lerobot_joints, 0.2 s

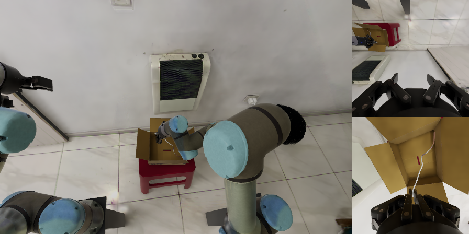R joints 112 -57 124 -181 -82 -44, 419 66 666, 26 31 -91, -94 28 -17, 7. L joints 72 -126 113 -105 -83 -14, 370 456 1121, 47 3 -88, -8 100 -1, 88. Camera -22 49 1617, 50 -8 -86, -3 -100 8
{"right_j1.pos": 112.4, "right_j2.pos": -56.8, "right_j3.pos": 124.5, "right_j4.pos": -181.2, "right_j5.pos": -82.0, "right_j6.pos": -43.9, "right_grip.pos": 8, "left_j1.pos": 71.6, "left_j2.pos": -126.1, "left_j3.pos": 112.7, "left_j4.pos": -104.6, "left_j5.pos": -83.3, "left_j6.pos": -13.9, "left_grip.pos": 100}

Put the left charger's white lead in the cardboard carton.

{"right_j1.pos": 113.9, "right_j2.pos": -48.6, "right_j3.pos": 120.9, "right_j4.pos": -182.8, "right_j5.pos": -84.8, "right_j6.pos": -42.9, "right_grip.pos": 0, "left_j1.pos": 71.6, "left_j2.pos": -126.1, "left_j3.pos": 112.7, "left_j4.pos": -104.6, "left_j5.pos": -83.3, "left_j6.pos": -13.9, "left_grip.pos": 100}
